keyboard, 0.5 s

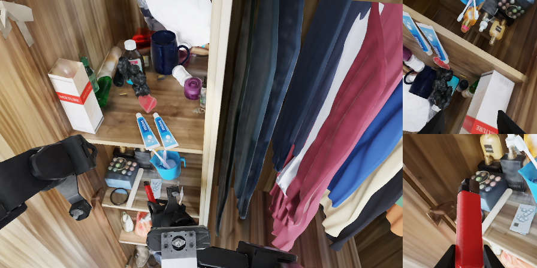R -119 775 405, -61 34 72, 79 38 49, 23. L -227 468 353, 12 67 73, -89 40 -22, 43. Camera 983, 2 75 66, 100 -3 0

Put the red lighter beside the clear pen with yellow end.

R> d7 f51 w35 k4 e10 l8 x23
